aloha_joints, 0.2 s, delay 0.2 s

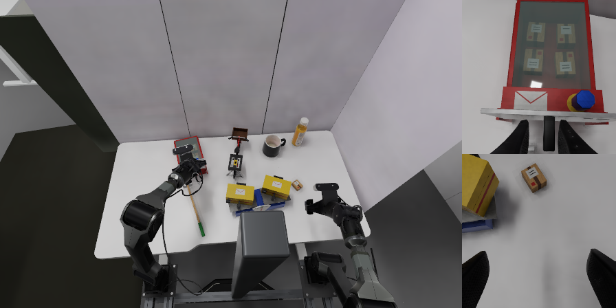R joints -8 52 -30 6 44 -14, 212 -324 177, 52 2 -86, 3 -100 -1, 82. L joints -27 103 -70 38 38 -67, 427 196 148, 56 14 -82, 26 -97 1, 23. Camera -127 34 1072, 55 -3 -84, -5 -100 0
[-0.469, 1.805, -1.221, 0.665, 0.670, -1.162, 0.24, -0.137, 0.905, -0.531, 0.103, 0.763, -0.241, 0.83]

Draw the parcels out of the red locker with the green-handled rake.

[-0.488, 1.772, -1.209, 0.633, 0.699, -1.133, 0.24, -0.137, 0.905, -0.531, 0.103, 0.763, -0.241, 0.83]
